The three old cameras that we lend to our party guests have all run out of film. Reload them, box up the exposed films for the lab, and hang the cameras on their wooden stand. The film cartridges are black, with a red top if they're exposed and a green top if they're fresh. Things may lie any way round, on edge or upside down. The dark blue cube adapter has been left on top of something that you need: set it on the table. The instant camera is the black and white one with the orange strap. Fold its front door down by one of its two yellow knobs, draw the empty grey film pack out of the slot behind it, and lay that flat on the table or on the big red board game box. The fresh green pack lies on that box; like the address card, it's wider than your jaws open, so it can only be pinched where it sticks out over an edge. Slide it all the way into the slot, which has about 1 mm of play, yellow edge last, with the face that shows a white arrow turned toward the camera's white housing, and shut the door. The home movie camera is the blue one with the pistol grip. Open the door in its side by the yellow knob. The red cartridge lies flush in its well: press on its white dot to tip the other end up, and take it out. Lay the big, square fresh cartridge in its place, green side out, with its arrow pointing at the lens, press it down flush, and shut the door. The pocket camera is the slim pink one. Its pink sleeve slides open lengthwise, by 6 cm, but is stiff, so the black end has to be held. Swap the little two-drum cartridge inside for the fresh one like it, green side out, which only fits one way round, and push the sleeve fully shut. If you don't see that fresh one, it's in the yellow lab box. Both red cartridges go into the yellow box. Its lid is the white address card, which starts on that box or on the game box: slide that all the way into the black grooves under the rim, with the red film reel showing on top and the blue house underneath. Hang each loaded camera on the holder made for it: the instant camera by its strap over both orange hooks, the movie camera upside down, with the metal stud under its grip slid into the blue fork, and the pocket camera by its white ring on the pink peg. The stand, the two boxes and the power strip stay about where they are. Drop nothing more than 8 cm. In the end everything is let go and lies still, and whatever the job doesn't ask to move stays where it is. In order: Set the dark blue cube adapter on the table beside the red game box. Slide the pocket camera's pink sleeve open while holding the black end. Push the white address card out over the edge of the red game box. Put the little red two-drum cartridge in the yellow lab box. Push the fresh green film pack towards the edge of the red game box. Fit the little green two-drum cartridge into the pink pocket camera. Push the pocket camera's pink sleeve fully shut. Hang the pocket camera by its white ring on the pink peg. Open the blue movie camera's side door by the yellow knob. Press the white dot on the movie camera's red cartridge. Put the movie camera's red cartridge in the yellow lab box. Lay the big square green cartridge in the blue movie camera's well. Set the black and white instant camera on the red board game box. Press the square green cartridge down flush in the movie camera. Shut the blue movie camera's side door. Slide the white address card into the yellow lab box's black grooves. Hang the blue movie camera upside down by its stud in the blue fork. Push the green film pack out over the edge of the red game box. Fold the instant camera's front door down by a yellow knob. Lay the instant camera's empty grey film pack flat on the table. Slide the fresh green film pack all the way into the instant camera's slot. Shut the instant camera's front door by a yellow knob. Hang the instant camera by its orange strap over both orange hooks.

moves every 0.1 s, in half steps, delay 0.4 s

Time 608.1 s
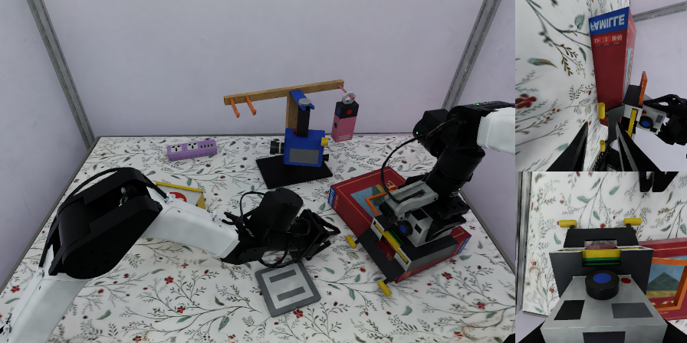C540 R580634359487599499464496593070 L541649366584543534541410512037

R496520502 L511508498494502498500
R496520502 L505506496494502498500
R497520501 L503502495494502498500
R496520502 L503500495494502498500
R496520502 L503500495494502498500
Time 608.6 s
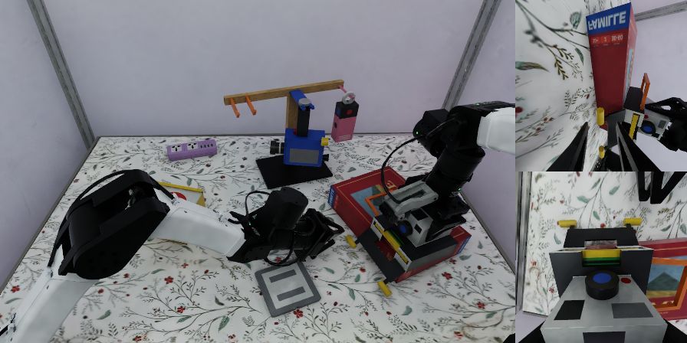C540 R580634359487599499464496593070 L544649367584543534541410512037

R496520502 L503498495495502497500
R496520502 L502498497
R497520501
R496520502
R496520502
